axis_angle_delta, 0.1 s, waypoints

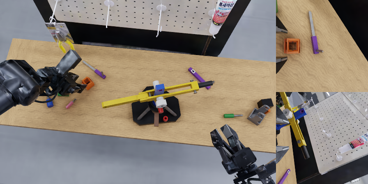R 355 -235 331, 83 55 -2, 49 -75 -44, 42. L 524 262 188, 38 -34 -86, -67 -74 0, 44. Camera 136 -7 1164, 36 4 -93, 11 -99 0

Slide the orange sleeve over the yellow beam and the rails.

right position: 0.0 0.0 0.1; rotation: 0.04 0.47 0.88 0.3; gripper: 4.3
left position: -0.1 -0.1 -0.2; rotation: -0.29 0.96 0.07 0.3
